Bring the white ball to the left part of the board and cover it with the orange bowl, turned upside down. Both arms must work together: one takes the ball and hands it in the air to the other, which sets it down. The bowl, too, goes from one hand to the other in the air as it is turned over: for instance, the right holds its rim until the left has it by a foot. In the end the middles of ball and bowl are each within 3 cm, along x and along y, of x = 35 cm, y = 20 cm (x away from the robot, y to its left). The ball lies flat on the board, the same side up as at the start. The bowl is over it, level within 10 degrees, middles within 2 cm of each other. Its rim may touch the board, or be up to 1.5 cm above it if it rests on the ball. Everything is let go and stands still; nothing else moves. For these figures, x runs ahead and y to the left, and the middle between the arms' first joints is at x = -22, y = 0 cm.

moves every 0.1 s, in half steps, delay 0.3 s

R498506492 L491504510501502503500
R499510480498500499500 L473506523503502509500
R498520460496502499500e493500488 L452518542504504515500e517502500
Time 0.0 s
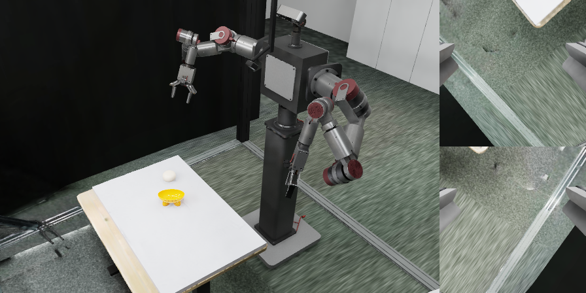C535 R441770750472595485407478530082e452728808 L564763546478597486513517598082e616726535

R495530443494502498500e491504482 L435526560507506519500e519510503
R489538427494502498500 L423532571508508524500
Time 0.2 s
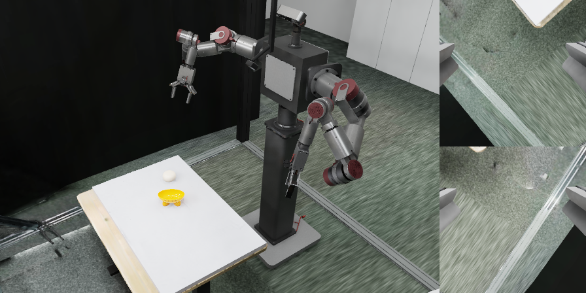C535 R441772749472595486407478531082e452728807 L562764547476596486514517598082e617726535

R492546412493504496500 L411538582510510528500
R494550402492504494500 L408542590510512528500
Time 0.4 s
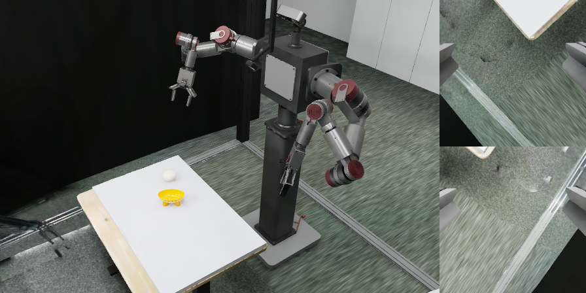C535 R440775744473595484408479533082e452729805 L556767553469594489515517597082e618728536

R495552400491504496500 L410542591508512527500
R497554401492504497500e506530444 L411542592510510528500
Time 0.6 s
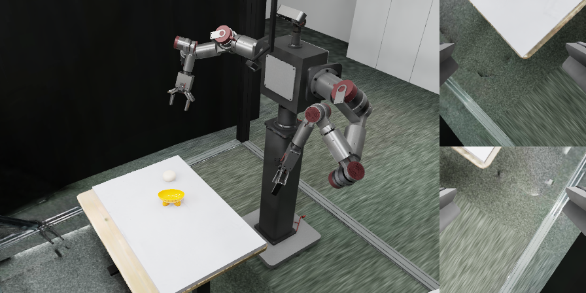C535 R439779738474595483408481535082e451731802 L549769559462592491516516597082e619731538

R496552403492504497500e506528444 L410542591510510528500e522568563
R492550401491504496500 L411542589510510528500e522564568
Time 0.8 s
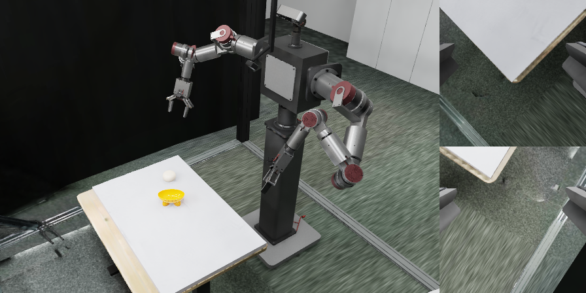C535 R438786726475595481409484538082e452736795 L537775570450587496520516597082e621738543

R495552400492504494500 L411540592511510527500
R497552401493504496500 L412540591510510528500
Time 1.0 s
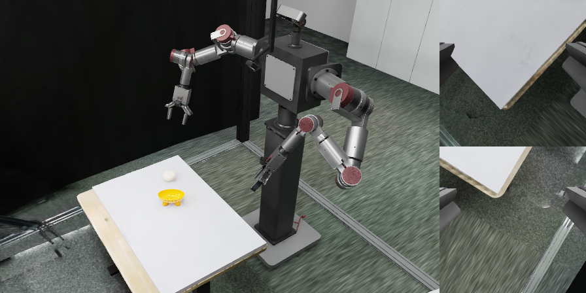C535 R437790719476595479409485540082e453739791 L530778576443582500522515596082e622743547

R498550400491504496500 L411538589510510528500
R498550400491504496500 L414540589508512527500
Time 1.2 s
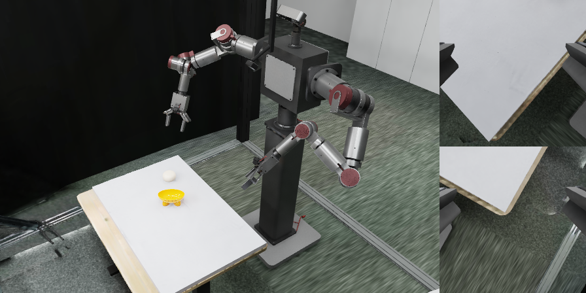C535 R435796710477595477410488543082e454741786 L521783585436576504524515596082e625749554

R497550401493504496500 L411536589510512528500
R498548400493502496500 L411536589510510528500
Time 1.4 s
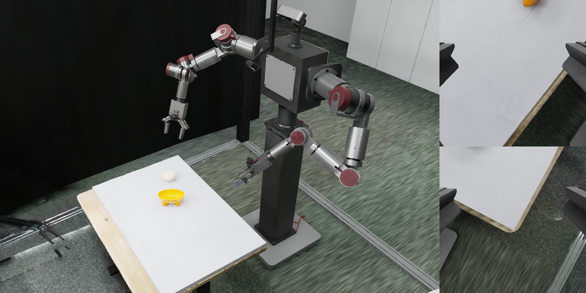C535 R434802700478594475411491545082e455744780 L512787594428569509526515595082e627753560

R499546401491502496500 L409534588510510528500
R502540415492504497500 L418528582509510526500
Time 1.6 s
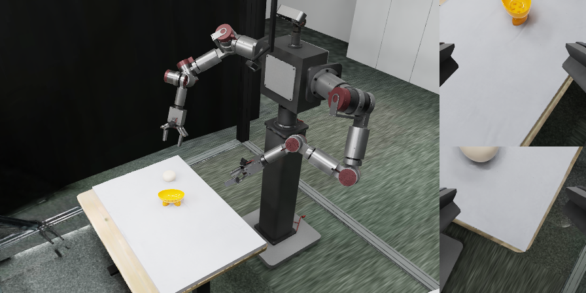C535 R433807691478594473412493547082e457746774 L503792603423562514529515594082e628756566

R503532427495502497500 L428522572509508523500
R504518447495500497500 L446512551506506516500
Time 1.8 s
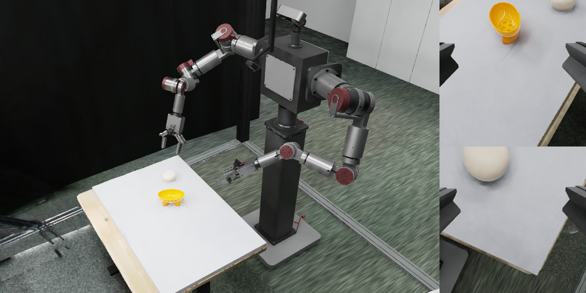C535 R432813681479594471413496549082e459747767 L494796612417553519532516594082e627760573

R505510465 L464502536505504511500
R503504481 L479494517503500507500
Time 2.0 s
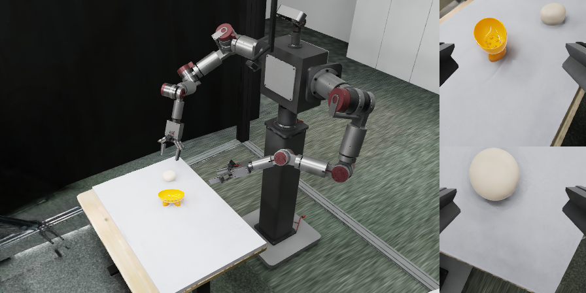C535 R431818674480593470414498551082e461747762 L486801620414546524534517592082e624762580

R505498489 L490492508
R504496493 L496492502
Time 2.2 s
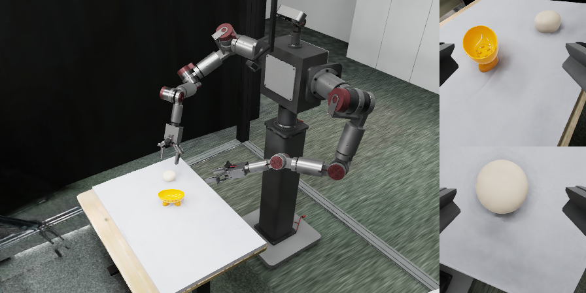C535 R431820670481593469414500551082e462747759 L482803625413542526535516592082e622763585

R504496493 L494492501
R506496494 L494494501
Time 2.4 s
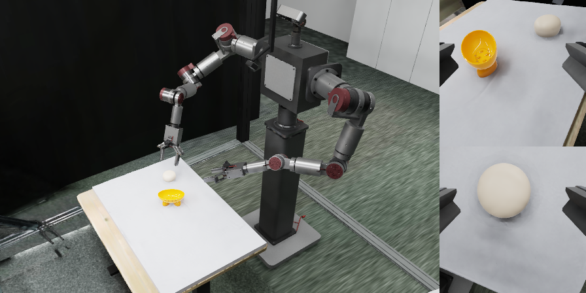C535 R431820668481593469414500551082e462747758 L481803626412540526535517592082e622763587

R505498496 L494492501
L497494501
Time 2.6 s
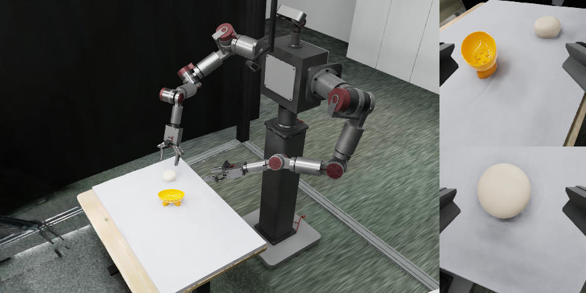C535 R431820668481593469414500551082e462747758 L481803626412540526535517592082e622764587

hold
hold
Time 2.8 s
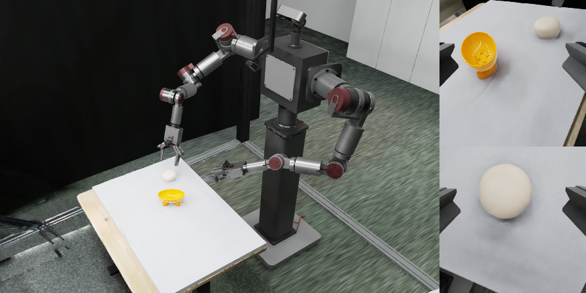C535 R431820668481593468414500551082e462747758 L481802626412540526535516592082e622764588

hold
R499510497
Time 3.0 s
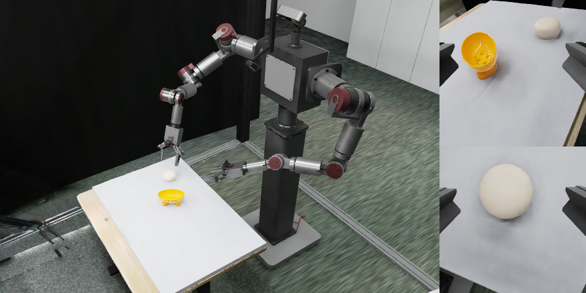C535 R431820668481593468414500551082e462747757 L481802626412540526535516592082e622764588

R499520494
R501540488
R501556484
R503556485
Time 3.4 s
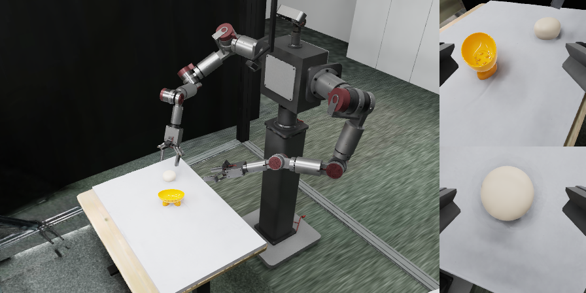C535 R431821667481593468414500551082e463747757 L481802626412540526535516592082e622764588

R503548488
R501538491
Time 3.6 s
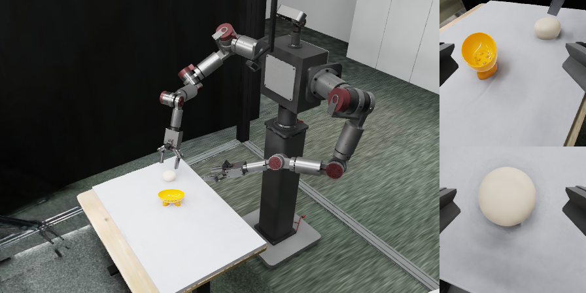C535 R430827665481593468414500551082e464748755 L481802626412540526535516592082e622764588

R500532493
R501522496
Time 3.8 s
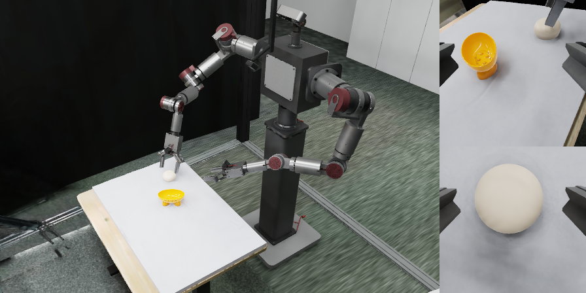C535 R430831664481593468414500551082e465749754 L481802626412540526535516592082e622764588

R501514498
R500508500
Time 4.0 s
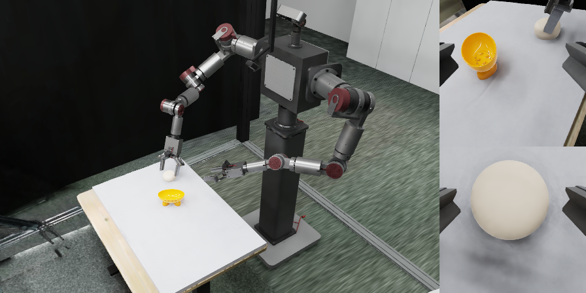C535 R430835664481593468414500551082e467749753 L481802626412540526535516592082e622764588

hold
hold
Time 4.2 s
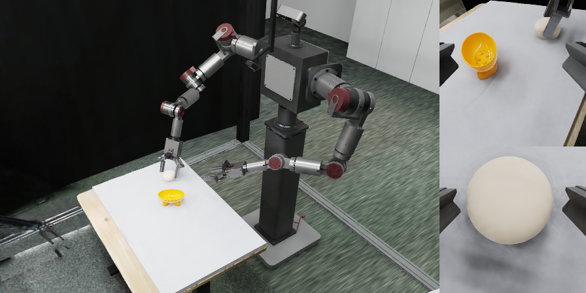C535 R430837663481593468414499551082e467749753 L481802626412540526535516592082e622764588

hold
R501500498500500500460
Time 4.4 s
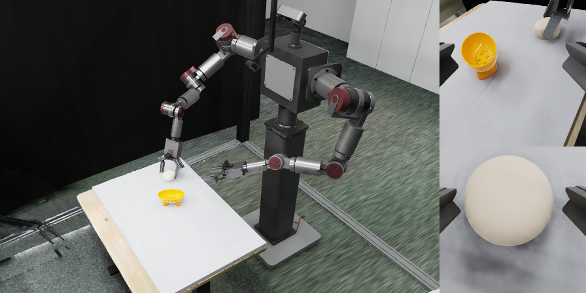C535 R430837663480593468414499551082e467749752 L481802626412540526535516592082e622764588

R501500498500500500460
R500500500500500500460
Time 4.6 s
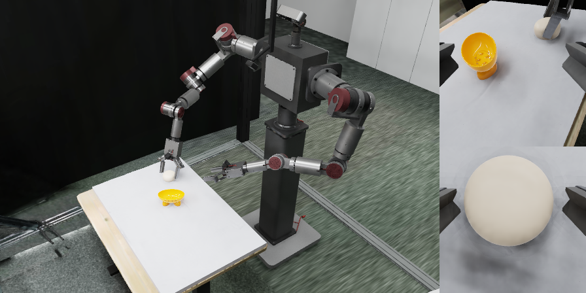C535 R430837663480593468414499551082e467749752 L481802626412540526535516592082e622764588

R499500502500500500460
R500500500500500500460
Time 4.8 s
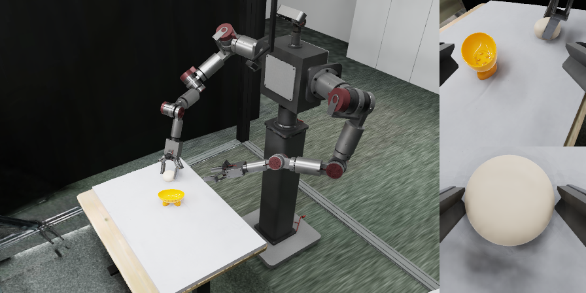C535 R430837663481593468414499551067e467749752 L481802626412540526535516592082e622764588

R500500500500500500460
hold
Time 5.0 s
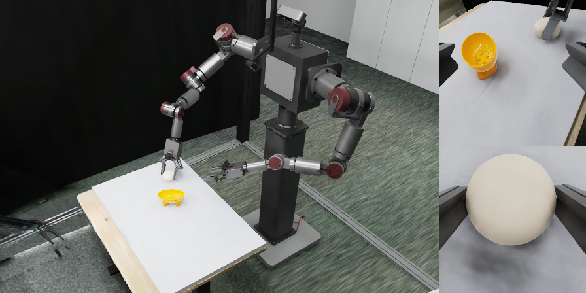C535 R430837663481593468414499551067e467749752 L481802626412540526535516592082e622764588

hold
R500496500
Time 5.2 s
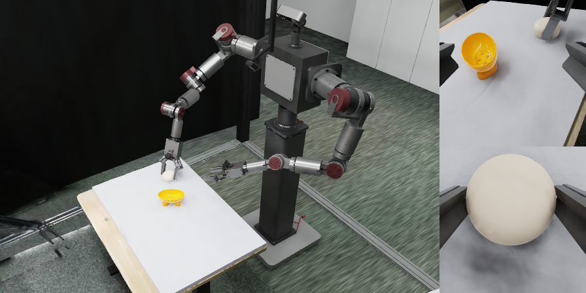C535 R430837663481593468414499551067e467749752 L481802626412540526535516592082e622764588

R500494500
R502472497
R506452494
R526440472494498498490
R544436453489496495490
